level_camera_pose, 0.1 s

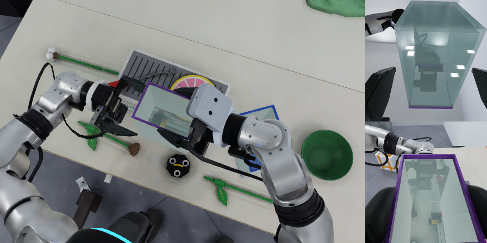R -20 542 165, -87 34 36, 39 2 92, 68. L -78 621 187, 91 -17 -39, 40 2 92, 80. Camera 827, 0 96 26, 100 0 0
R495636291413534536539502592068 L481655297591483461540502592080

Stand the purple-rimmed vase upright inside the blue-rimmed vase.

R502636291418535545549501587028 L478656299592478467536512592082
